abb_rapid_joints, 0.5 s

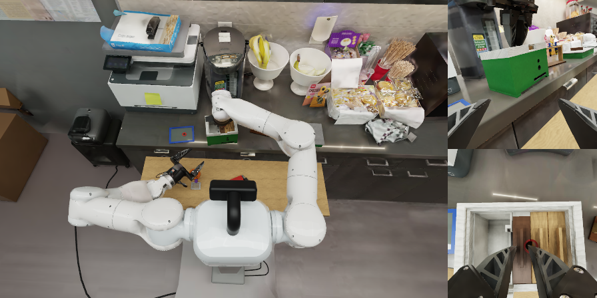R joints 6 -83 -8 -69 163 32 -72, 534 53 105, 32 3 -95, 12 -99 1, 12. L joints 29 -12 29 -109 -42 -44 17, 385 177 37, 74 -67 -7, -67 -73 -16, 83. Camera -162 16 1101, 49 2 -87, 3 -100 -1
T_ROB_R: MoveAbsJ [6.2,-82.8,-7.9,-69.0,162.7,31.7,-72.5], vmax, fine, tool0;
T_ROB_R: g_MoveTo 12.3;
T_ROB_L: MoveAbsJ [28.5,-11.7,29.2,-109.4,-41.9,-43.6,16.6], vmax, fine, tool0;
T_ROB_L: g_MoveTo 83.5;

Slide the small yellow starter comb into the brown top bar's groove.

T_ROB_R: MoveAbsJ [9.4,-82.0,-6.2,-70.6,166.5,31.9,-76.1], vmax, fine, tool0;
T_ROB_R: g_MoveTo 13.1;
T_ROB_L: g_MoveTo 84.4;
